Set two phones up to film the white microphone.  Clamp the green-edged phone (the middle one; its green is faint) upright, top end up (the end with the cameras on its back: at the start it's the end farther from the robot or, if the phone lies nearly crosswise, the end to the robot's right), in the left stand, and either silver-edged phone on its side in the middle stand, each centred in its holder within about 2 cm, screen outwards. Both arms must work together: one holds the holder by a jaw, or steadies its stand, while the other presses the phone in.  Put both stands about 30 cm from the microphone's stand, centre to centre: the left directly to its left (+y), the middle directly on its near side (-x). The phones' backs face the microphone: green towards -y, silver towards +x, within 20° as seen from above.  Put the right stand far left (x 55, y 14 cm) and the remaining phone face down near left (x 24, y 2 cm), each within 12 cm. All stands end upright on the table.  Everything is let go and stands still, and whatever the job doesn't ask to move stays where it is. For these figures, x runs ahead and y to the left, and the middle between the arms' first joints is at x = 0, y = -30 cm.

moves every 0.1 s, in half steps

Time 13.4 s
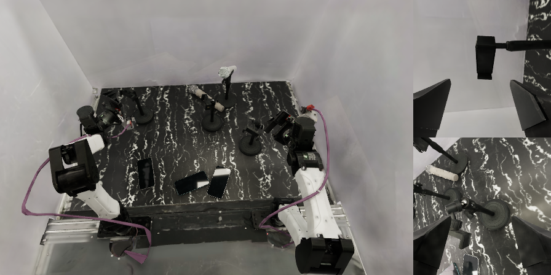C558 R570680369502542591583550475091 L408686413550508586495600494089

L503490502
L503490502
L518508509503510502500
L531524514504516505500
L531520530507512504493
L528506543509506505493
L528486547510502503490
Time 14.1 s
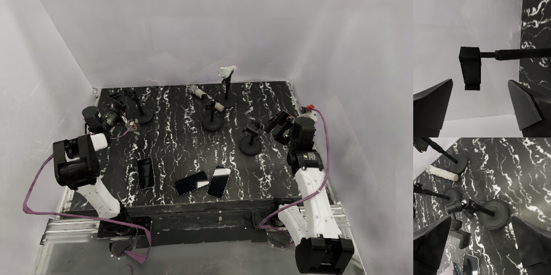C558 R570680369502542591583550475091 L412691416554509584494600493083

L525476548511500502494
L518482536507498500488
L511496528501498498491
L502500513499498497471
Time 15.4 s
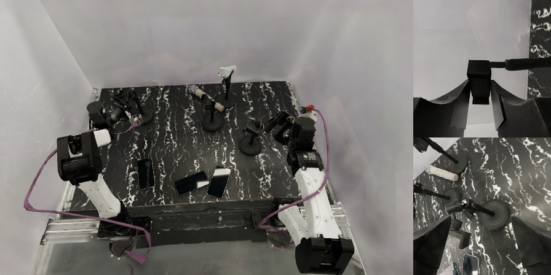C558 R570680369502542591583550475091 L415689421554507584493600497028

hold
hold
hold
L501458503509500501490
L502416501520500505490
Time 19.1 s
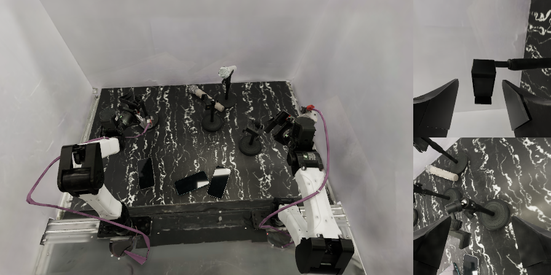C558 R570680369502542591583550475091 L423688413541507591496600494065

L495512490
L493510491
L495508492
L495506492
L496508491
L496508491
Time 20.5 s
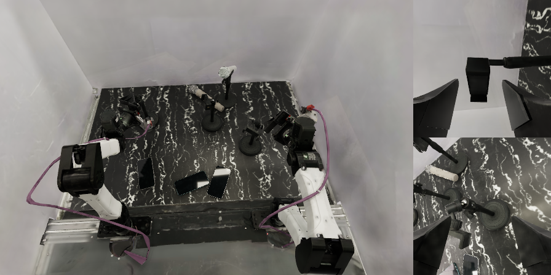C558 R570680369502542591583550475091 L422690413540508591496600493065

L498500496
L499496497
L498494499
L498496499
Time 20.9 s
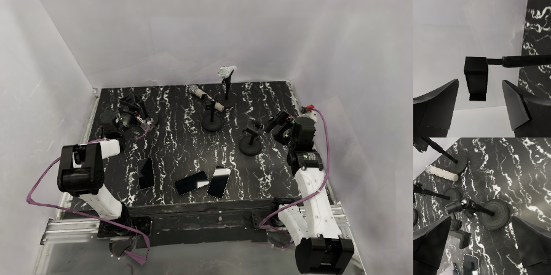C558 R570680369502542591583550475091 L422690412539508592495600493065

L498496499
L498496499
hold
hold
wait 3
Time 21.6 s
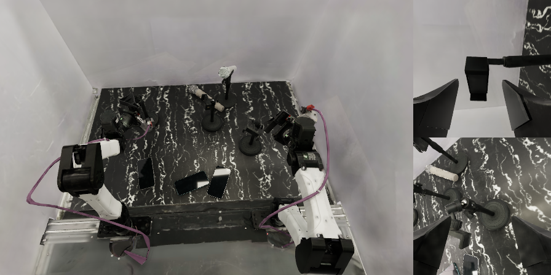C558 R570680369502542591583550475091 L422689412539508592495600494065

R520480502496494502500 L492500481500502500524
R539458505493490503500 L487502464497502501524
R552434506492486505500 L481498446499502502518
R547414507498480503500 L483484436502504504500
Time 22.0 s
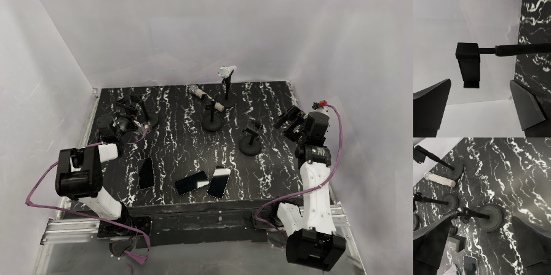C558 R580674370504544590581551471091 L418691407537509592494600492089

R518434501500476504500 L493480449502508504500
R513444498497474505500 L514488450501508503500
R516436496499474506500 L533498452497510501500
R517438499500478504500 L538508455496510500500
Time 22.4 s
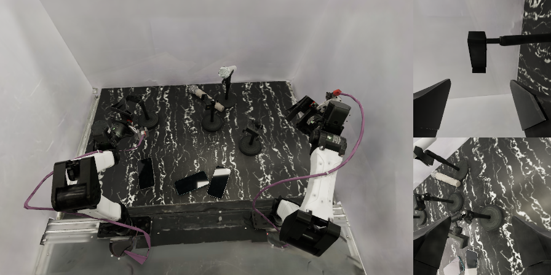C558 R586665372497545589581554475091 L417689399537507593493600495089

R507456497502482501500 L558498462500508500500
R484478492503486499500 L580488468505506499500
R476486493503488499500 L579488473505504499500
R481486496504492498500 L579484473507502497500
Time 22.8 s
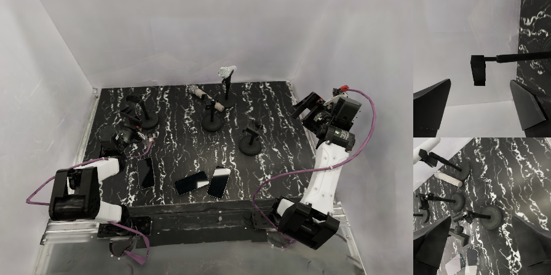C558 R588662372494546589581554477091 L428689394542507591491600496089

R483484497505492499500 L570484477507498497500
R483484497505492499500 L574490474505498496500
R486484496505494499500 L582494472503498495500
R486484496504494498500 L578492472501496494500
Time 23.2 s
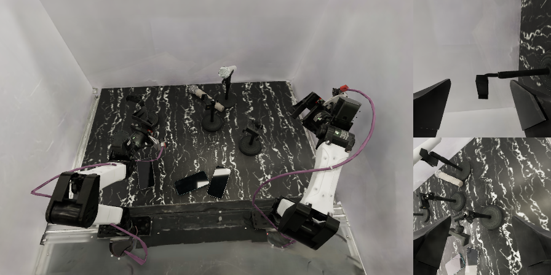C558 R587662371494545589581555478091 L442688389544506590490600499089

R486486496504494498500 L572490473502496492500
R488486497504494498500 L573498476501496494500
R488486497504494498500 L572510478498496496500
R488486497504494498500 L575520480495496497500
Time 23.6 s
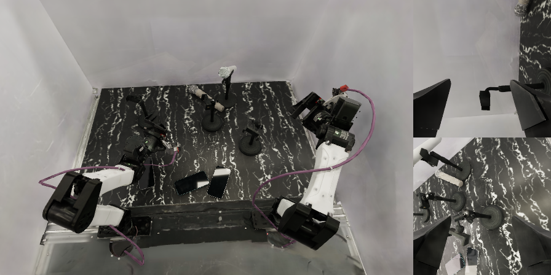C558 R587662371494545589581555478091 L455688385546504589490599500089

R488486497504494498500 L579514482497496498500
R488486497504494498500 L579506485499496497500
R488486497504494498500 L580488487503494495500
R490486497504496498500 L556476496506494494500
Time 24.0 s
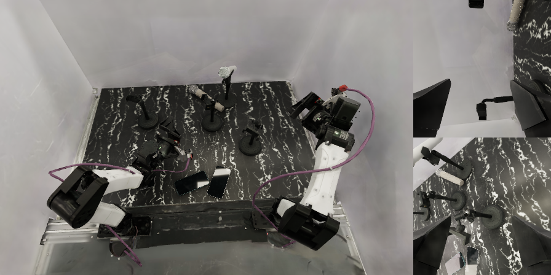C558 R586662371493545589581555479091 L468692380548508587487599498089

R494488499 L558470497509494493500
R498490499 L564470494509496493500
R498492499 L581476486508498495500
R500492500 L597480479507500497500
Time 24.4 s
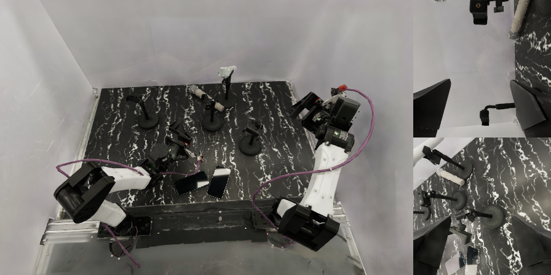C558 R586662371492545589581554480091 L478691377548506587487599500089

R500492500 L594478479507498497500
R500492500 L587480483507496497500
R500492500 L587480483507498497500
R500492500 L589482481507498497500
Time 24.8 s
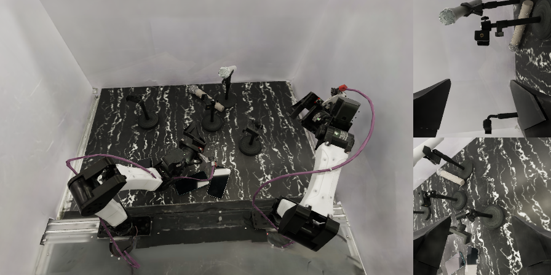C558 R586661371492545589582554480091 L491691373550506587486599502089

R500492500 L590482479507498497500
R500494500 L592488476505498499500
L592494476504498500500
L590498475503500502500
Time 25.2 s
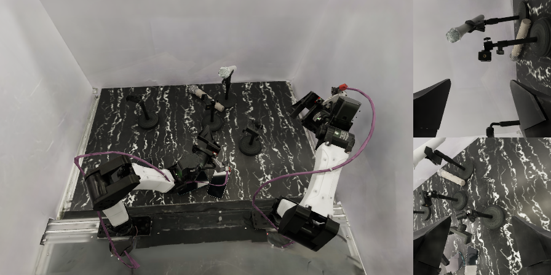C558 R586661371492544589582554481091 L505691369551505586484599503089

L593498474502500504500
L594498472
L594500472501500505500
L596504472501500505500
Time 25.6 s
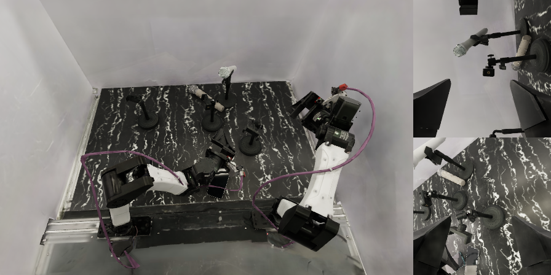C558 R586661371492544589582554481091 L518691365552504585484599505089

L595508471500502507500
L593508470500502507500
L595506471500502507500
L591506473500502507500
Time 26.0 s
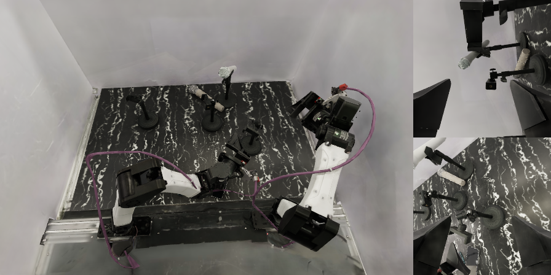C558 R586660371492544589582554481091 L531691361554503584484598507089

L584508476500502507500
L560510482500500507500
L543512498500500507500
L534510513499502506500
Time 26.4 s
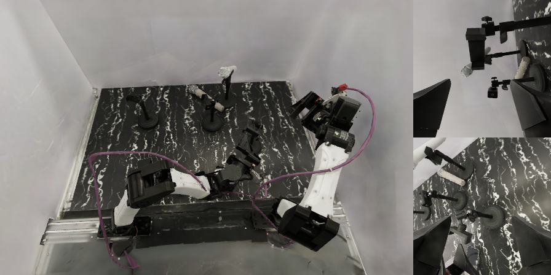C558 R586660371492544589582554481091 L539691359554503584482598508089

L534506521
L534506521498504503500
L529506522
L526510518498506503500
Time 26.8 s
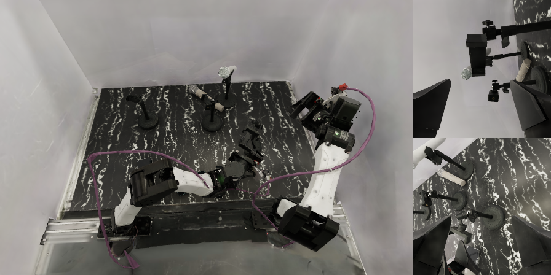C558 R586660371492544589582554481091 L541691362554503584482598507089

L522506506499506502500
L521498496499504497500
L517492491499504495500
L515490490499502495500
L516492493499502495500
L516492493499502495500
L516492493499502495500
L516490493499502495500
L516492493499502495500
L516492493499502495500
L516492493499502495500
L516492493499502495500
L516492493499502495500
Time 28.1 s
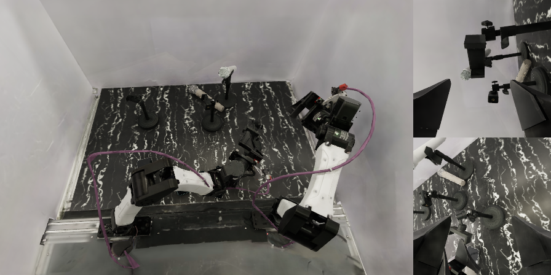C558 R586660371492544589582554481091 L541691363554503584482598508089

L515492495499502495500
L513496494
L508506495
L505510496
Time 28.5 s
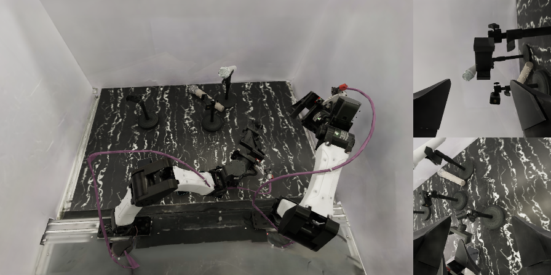C558 R586660371492544589582554481091 L543689363554502584485599508089

L504510498
L504510498
L504512498
L504510498
L504512498
L504510498
L504512498
L504510498
L514518515499502502500
L524524533500504504500
L529530545501504505500
L526530550500504507500
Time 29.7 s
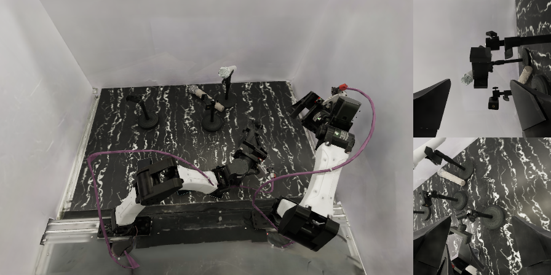C558 R586660371492544589582554481091 L546691365555501583485599508090

L520524552499502509493
L521516547501502510493
L523510539500504507489
L524514538499504509494
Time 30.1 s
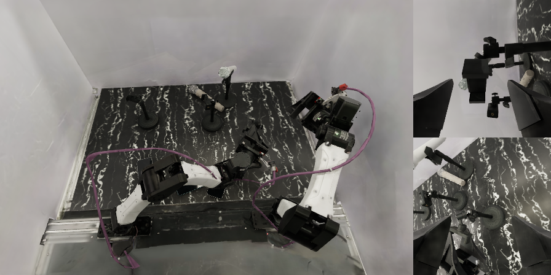C558 R586660371492544589582554481091 L549692372555501584486599508080

L519518530499504509488
L515518525501502510492
L506512513500502507460
L501504503501500503464
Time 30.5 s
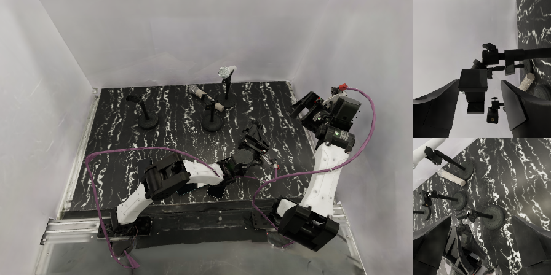C558 R586660371492544589582554481091 L551692374555501584486599508049

L499502502499500502460
L499502502499500502462
L498508503500500504468
L498514503498500508473
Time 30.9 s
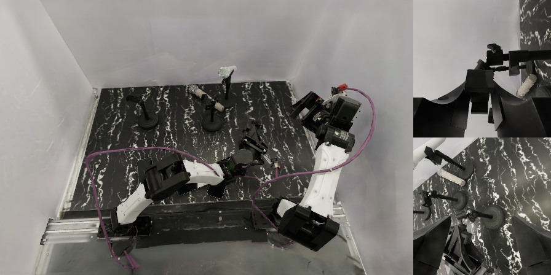C558 R586660371492544589582554481091 L551691374555499583487599509027

L498514503499500506474
L498514503499500506474
L497498505499500506490
L497484505
L495490504
L493494503
L493496503
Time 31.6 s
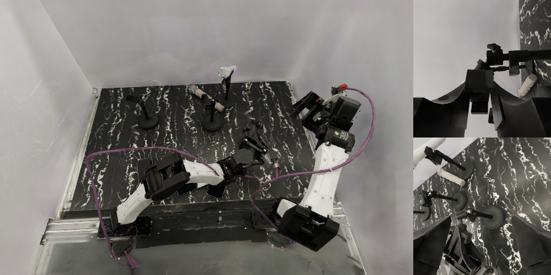C558 R586660371492544589582554481091 L551691374555500584487599509027

L493494503
L493494503
L493494503
L493494503
L493494503
L493494503
L493494503
L493494503
L495496501
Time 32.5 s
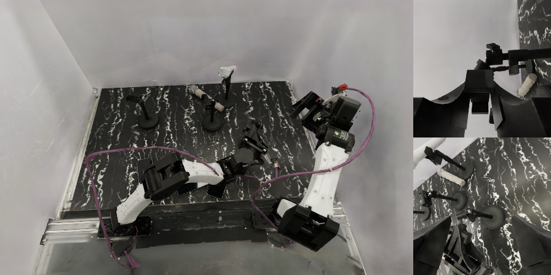C558 R586660371492544589582554481091 L551691374555502583485599508027

L495496501
L495496501
L495496501
L495496501
L495496501
L496496500
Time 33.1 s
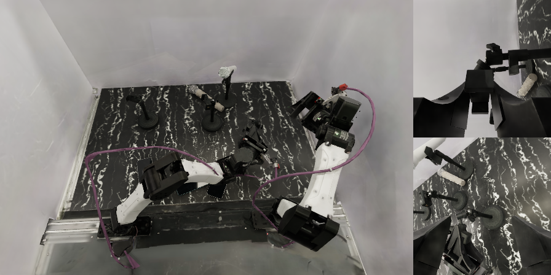C558 R586660371492544589582554481091 L551691374556502583484598508027

L496496500
L497496501
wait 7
L491468504503500495490
L483440506503500490490
L474412508504502486490
